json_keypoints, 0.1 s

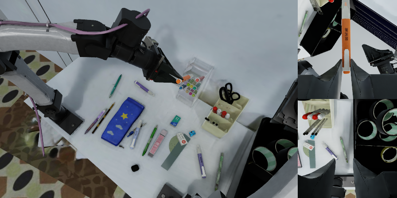R 283 -353 317, 49 -1 -87, 1 -100 2, 30. L 260 -76 297, 47 -72 -51, 58 -19 79, 13. Camera -36 -187 717, 40 28 -87, 58 -82 0
{"right": {"points": [224.1, -351.8, 421.6, 282.6, -328.2, 316.6, 283.2, -377.9, 317.5]}, "left": {"points": [204.5, 10.2, 358.9, 269.9, -79.4, 310.3, 250.9, -73.1, 284.2]}}

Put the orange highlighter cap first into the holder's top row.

{"right": {"points": [224.0, -351.8, 421.7, 282.7, -327.9, 316.7, 283.3, -377.9, 317.6]}, "left": {"points": [208.3, 9.4, 355.3, 269.7, -78.5, 300.5, 258.0, -74.6, 284.7]}}
